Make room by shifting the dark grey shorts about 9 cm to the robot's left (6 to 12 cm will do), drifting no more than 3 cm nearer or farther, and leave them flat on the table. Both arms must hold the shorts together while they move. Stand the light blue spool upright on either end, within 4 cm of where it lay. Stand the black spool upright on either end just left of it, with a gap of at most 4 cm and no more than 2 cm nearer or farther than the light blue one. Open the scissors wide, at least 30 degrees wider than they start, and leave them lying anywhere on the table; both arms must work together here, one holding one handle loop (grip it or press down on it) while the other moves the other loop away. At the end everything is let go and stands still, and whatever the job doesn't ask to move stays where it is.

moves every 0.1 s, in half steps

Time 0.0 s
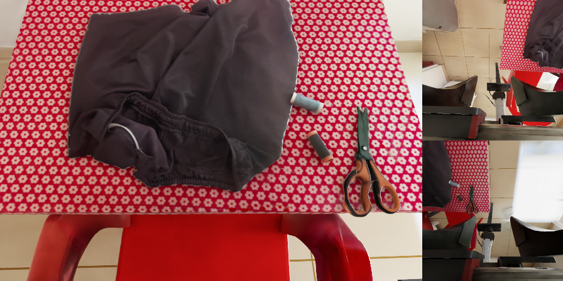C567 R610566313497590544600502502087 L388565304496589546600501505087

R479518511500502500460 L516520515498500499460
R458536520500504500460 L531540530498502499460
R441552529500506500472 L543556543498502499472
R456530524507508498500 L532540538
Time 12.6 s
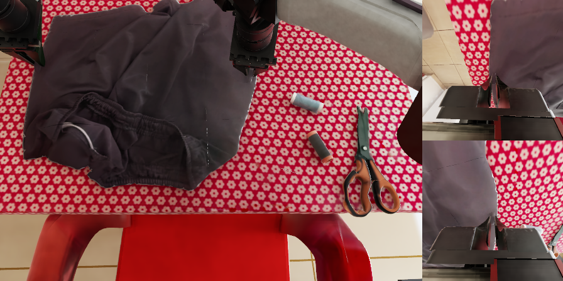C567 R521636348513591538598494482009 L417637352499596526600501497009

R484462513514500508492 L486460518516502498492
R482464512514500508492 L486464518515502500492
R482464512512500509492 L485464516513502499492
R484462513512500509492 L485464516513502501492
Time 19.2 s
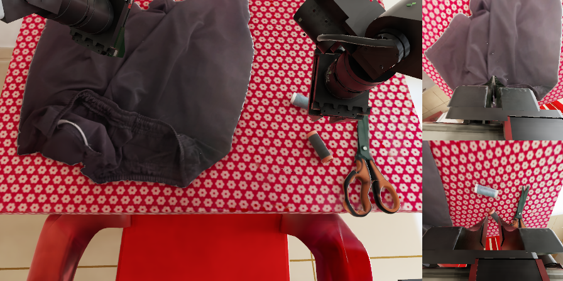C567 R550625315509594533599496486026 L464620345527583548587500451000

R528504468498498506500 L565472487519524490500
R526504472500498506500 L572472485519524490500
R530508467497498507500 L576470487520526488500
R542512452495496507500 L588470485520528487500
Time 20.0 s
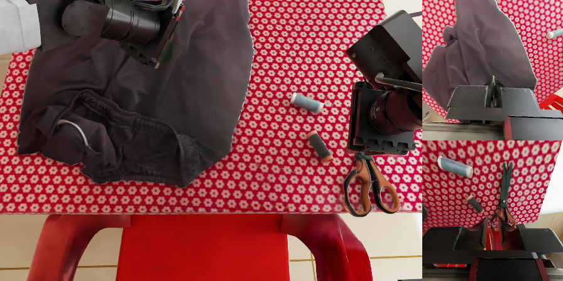C567 R563627302507595530599497488026 L486616340545574549574500433000

R531508465494498504500 L575486491515524489500
R531506465494498504500 L583490492514526486500
R534510457494496504500 L585490497514526486500
R545514447492496503500 L593490498515528484500
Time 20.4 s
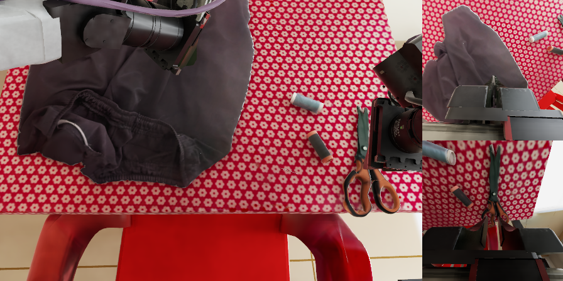C567 R570628295505596529599498488026 L497614338554570547566499425000

R533510459494496504500 L581492495514524486500
R526506467492496503500 L573490494513524488500
R524510466491496501500 L563490499513520488500
R527512463491498501500 L559490502513518488500
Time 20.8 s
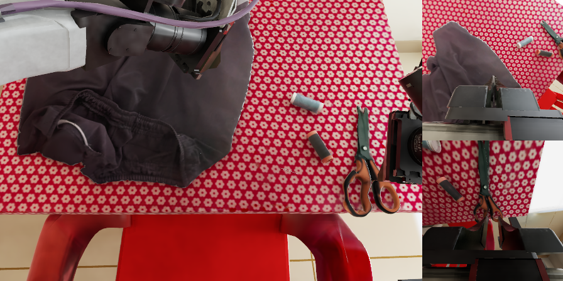C567 R574628291503596529599500489026 L506613336562566543558499419000

R525510465491498501500 L556492500511518489500
R521508469489498500500 L550494498510516491500
R517508472489498500500 L545494500510514491500
R515508474490498498500 L539496500509512493500
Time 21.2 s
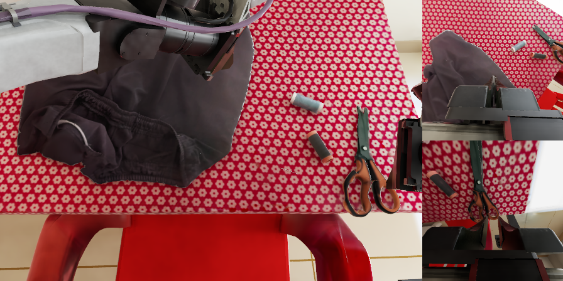C567 R577629288503596528599500489026 L511613335565564541554499416000

R515510474492498499500 L538496502507512492500
R515508474492498499500 L538496502507512492500
R514508475491498501500 L537496499507512492500
R511506478491498501500 L530498499509510493500
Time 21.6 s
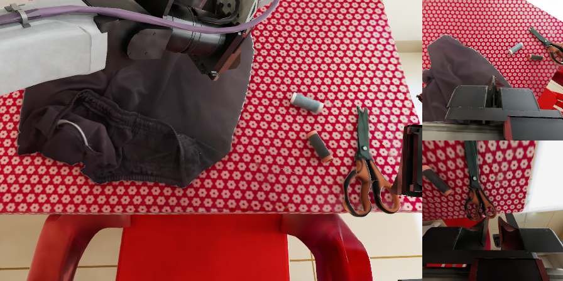C567 R579629286503596528599500490026 L514613335568562540552498414000

R507506483491498501500 L525498501509508495500
R504508484492498499500 L523498502507508494500
R504508484492500499500 L518500503506506496500
R503508486492500499500 L517500505506506496500
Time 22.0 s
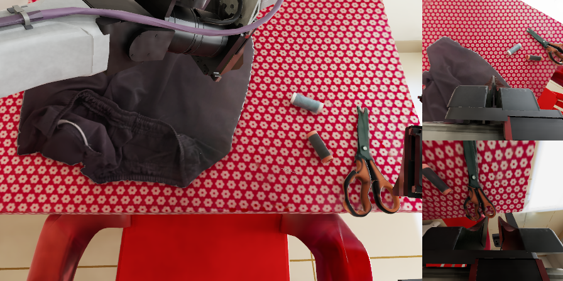C567 R579629286503596528600500490026 L515612334568562539551498414000

R503506486492500499500 L517500505506506496500
R503506488492500499500 L516500504506504496500
R504506491494500500500 L512498503505504498500
R502504494 L508496501
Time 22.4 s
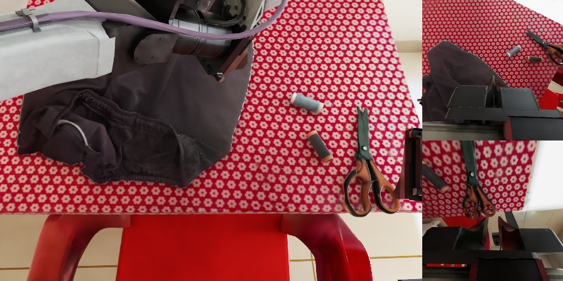C567 R580629284502597525600500490026 L517613335570560539549500413000

R501504496
hold
hold
hold
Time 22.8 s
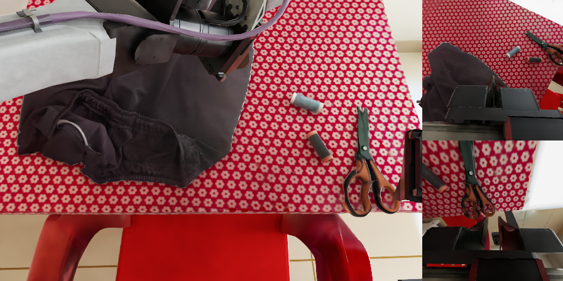C567 R580630284503597524600500490026 L517612335571559539548500412000

hold
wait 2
R502514501
R504524501
R503532503
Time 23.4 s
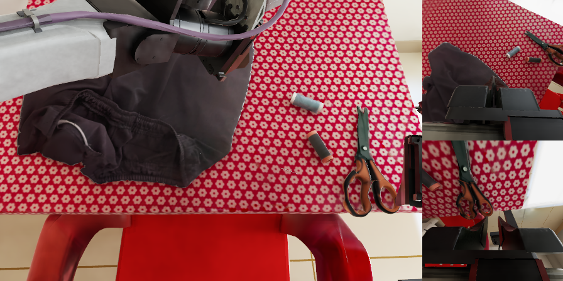C567 R581632282505598521600497490026 L517612335571559539548500412000

R497522512
R490516520509500506500
R489514522509500506500
R491516518509500504500
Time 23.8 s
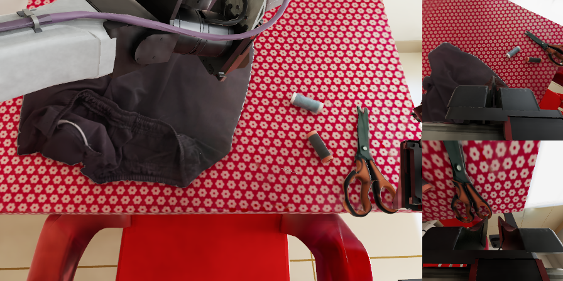C567 R581636282504598521600497491026 L517612335571559539548500412000

R492518516507500503500
R492520514507500503500
R493516512
R492508514507500503500
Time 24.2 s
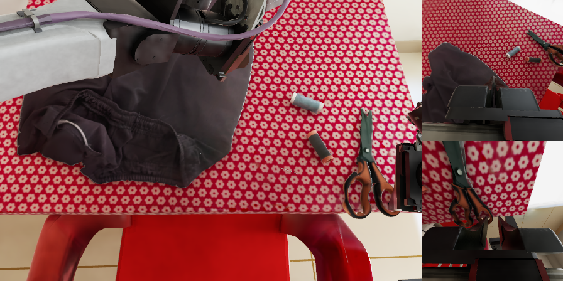C567 R581638282504598521600498491026 L517612335571559539548500412000

R492502516507500503500
R492500514507500503500
R492500514507500503500
R492500514506500502500
R494500515506500502500
R494500515506500502500
R493500512506500502500
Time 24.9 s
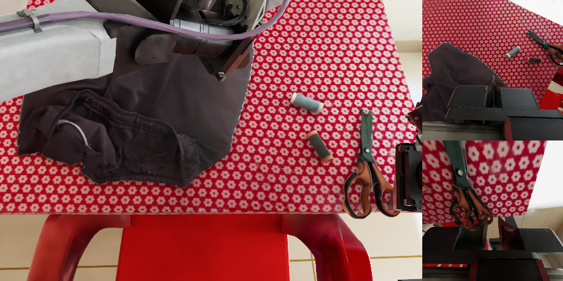C567 R581639282504598521600498491026 L517612335571559539548500412000

R493500512506500502500
R495500513506502502500
R495500513506502502500
R495500513506502502500
R496500511
R496500511
R496500511
R496500511
R496500511
R496500511
R496500511
R496500511
R496500511
R496500509
R496500509
R496500509
R496500509
R496500509
R496500509
R496500509504502501474
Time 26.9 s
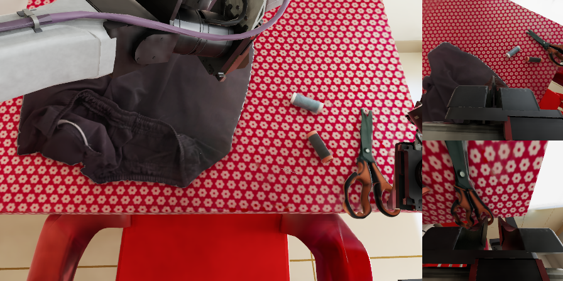C567 R581639283504598522600498491026 L517612335570559539548500412000

R496500509504502501474
R501500503502502501488
R502500501500502500494
R502500501500502500494
R500500500500500500494
R500470500 L507504509501502498500
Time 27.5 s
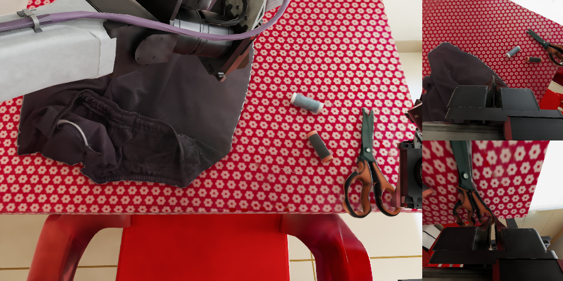C567 R581639284503597523600499491007 L517612335570559539548500412000

R500440500 L514508518501504496500
R500420500 L519510523502506494500
R487424527502504501494 L522510520502510494500
R480444546 L522506521503512493500
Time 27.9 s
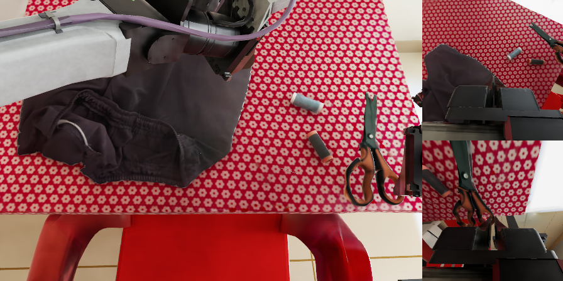C567 R578631288501596527600502491007 L520615337571559538547500412000

R477466560493508495494 L524500527504512491500
R486478542493506495494 L515496521504510491500
R483478549497508497494 L513498522505510493500
R479476558499508497494 L516498524506510491500
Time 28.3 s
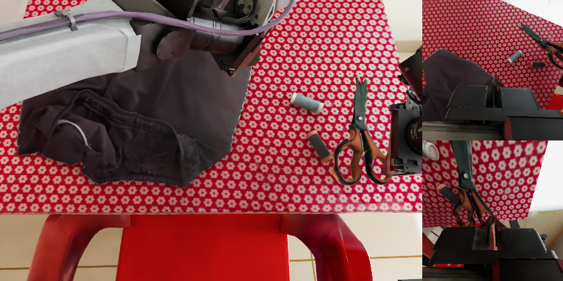C567 R574630296503597524599500489007 L523617340574557536544499410000

R471476579499508497494 L521498530506512491500
R481478559501508498494 L515500523505510493500
R482478557501508498494 L513502522505510493500
R480480563501508498494 L513502522503512493500
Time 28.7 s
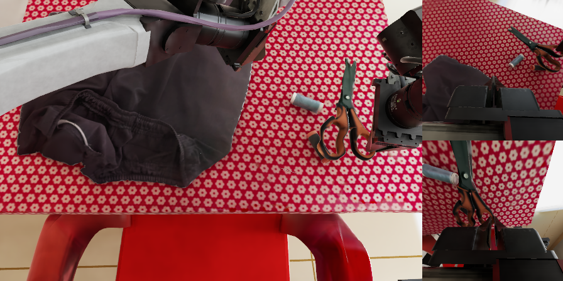C567 R569629307503597524599500486007 L526618343576555534541500409000

R470480581499508497494 L519502527504512491500
R481482559499508497494 L513502520503510493500
R483480554497508497494 L509508514502510494500
R484480556497508497494 L512510513502512494500
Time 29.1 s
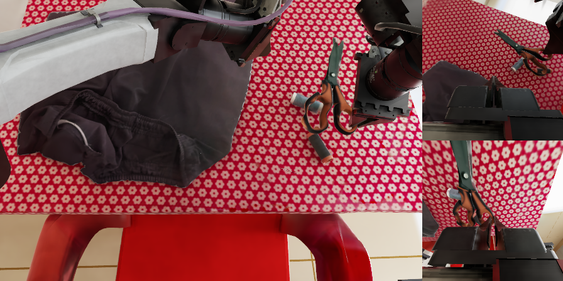C567 R564629317503597525599501483007 L528619346579552533539499408000

R478482573495510496494 L519510518503512493500
R487484551495508496494 L511508515502510494500
R489488545494508493494 L511514511501510496500
R488490547492508493494 L512516509501512496500
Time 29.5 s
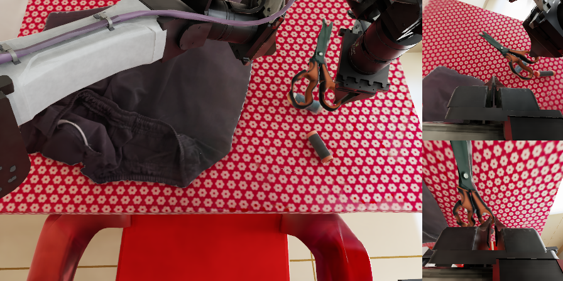C567 R558629329503597526598502480007 L532620348581550531536500407000

R481492565494510493494 L518518509502512494500
R489492545493508495494 L509518506500510496500
R493496540491508494494 L509522504500510496500
R491500544492508493494 L513518505502512494500
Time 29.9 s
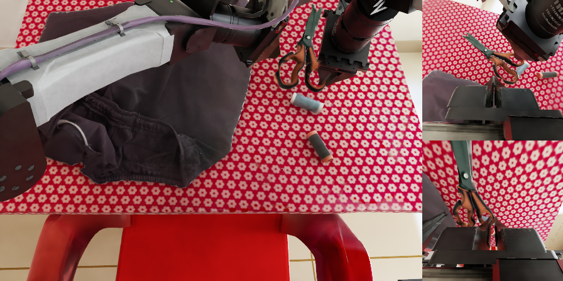C567 R553630340504596526597503477007 L534624349583549528533499405000

R485506559492508493494 L518516509503512493500
R493506540492508493494 L514512508503510493500
R507516509490506494494 L511524504501508496500
R517522490490504494494 L511530504501506496500
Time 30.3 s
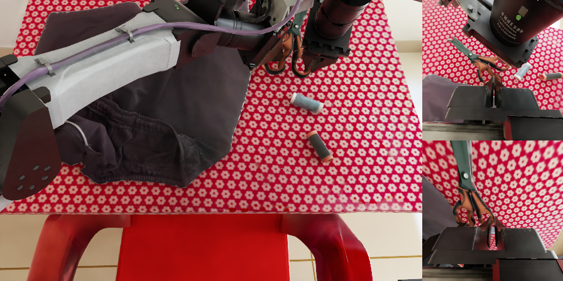C567 R550633348504596526597503475007 L536628350584547526530498405000

R518518488491504494494 L510526506503506497500
R517526485491504494494 L507528503503506497500
R516532487491502494494 L506522502504506495500
R513530490493502495494 L506516502505506493500
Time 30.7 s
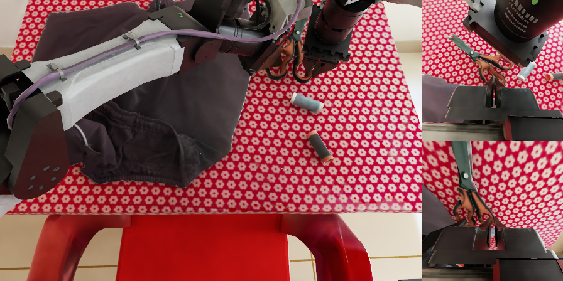C567 R551636347505597524597501474007 L537632350584548526530498405000

R511522494495502496494 L506514502505506493500
R511514494495502496494 L504524500503506497500
R511508494495502496494 L501532498
R511506494495502496494 L501536498
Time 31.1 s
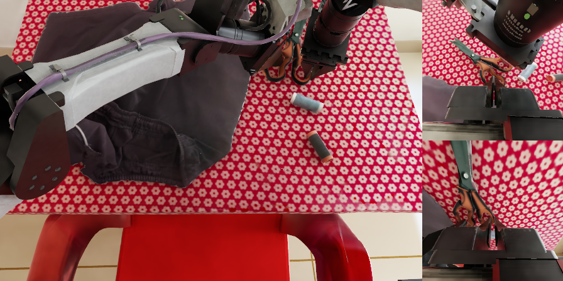C567 R550638347505597525597501474007 L537633351584547526530499405000

R512506492493502495494 L501536498
R512506492493502495494 L501530498
R512506492493502495494 L501526498
R509500495 L501522496
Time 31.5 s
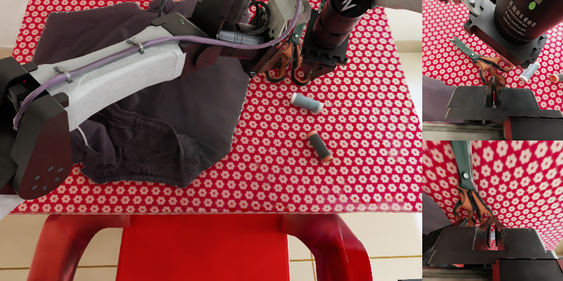C567 R551638347505597524597501474007 L538634351584547526530499405000

R509500495 L500520496
R509500495 L500520496
R508500497 L500520496
R504500495 L501512498
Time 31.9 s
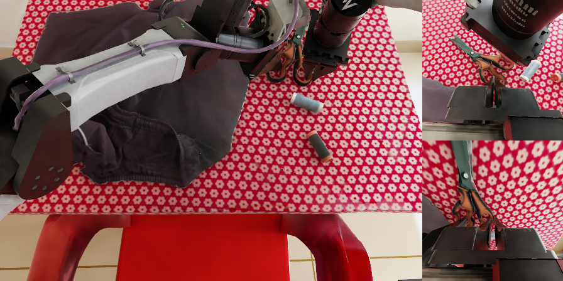C567 R552639347507597523596500473007 L538636351585546525529500404000

L498510499
L498510499
L496510499
L498508499
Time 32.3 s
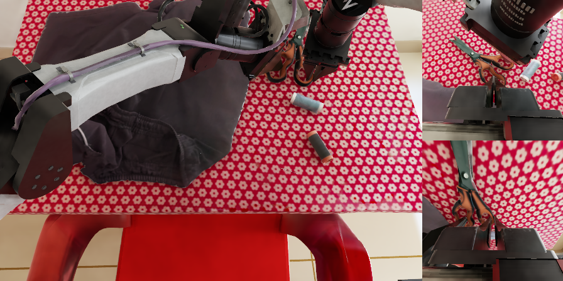C567 R552639347507597523596499473007 L538636351586545524527500404000

L496508499
L496508499
L496508499
L496508499
L496508499
L496508499
L494510504497504501500
L493510508497512501500
L489510513497518501500
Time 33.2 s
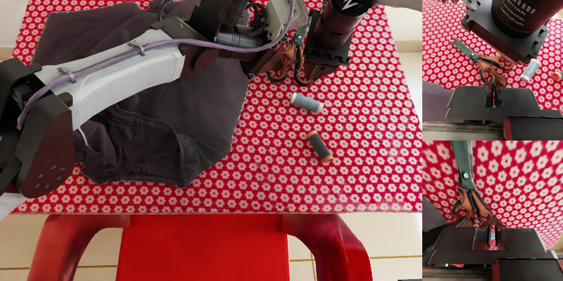C567 R552639347507597523596499473007 L538636351587544523525500403000

L487510510497516503500
L484512502495510507500
L482512497494504509500
L482512497494500509500
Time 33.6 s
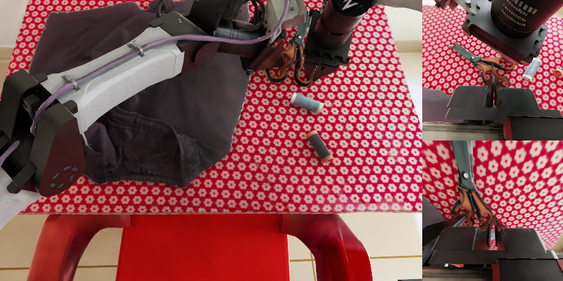C567 R552639347507597523596499473007 L539636352589542517518502402000

L481512499493498508500
L481512499493498508500
L483512500493498508500
L485510500493498508500
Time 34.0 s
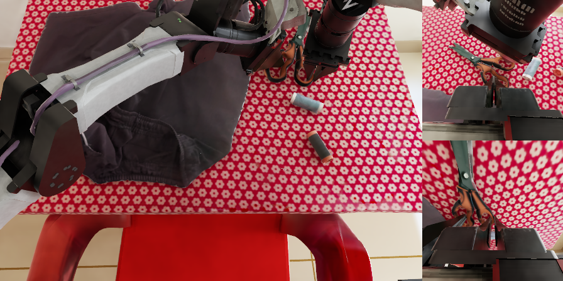C567 R552639347507597523596499473007 L539636352589542516517502401000

L485510500493496506500
L488510502496496505500
L495510502
L497508503
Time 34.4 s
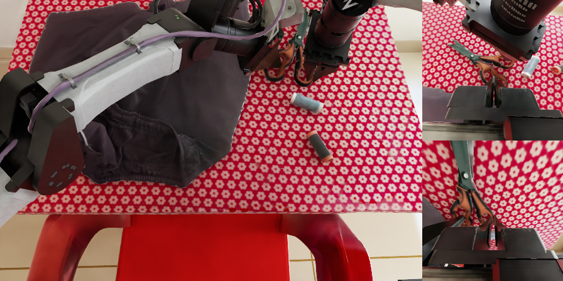C567 R552639347507597523596499473007 L538636352589543515516500401000

L497508503
L497508503
L497508503
L497508503
L497508503
L497508503
L497506501
L497506501
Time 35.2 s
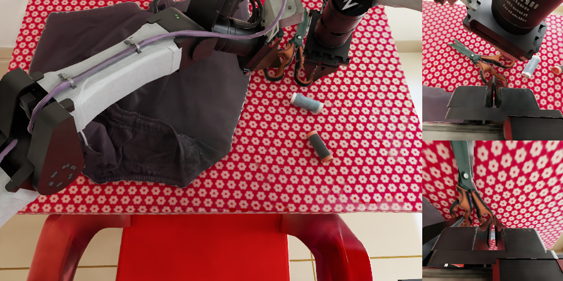C567 R552639347507597523596499473007 L537636352589544515517500401000

L497506501
L497506501
L497506501
L497506501
L494508504499504502500
L489510506499508502500
L490510505498512499500
L490512503499512497500
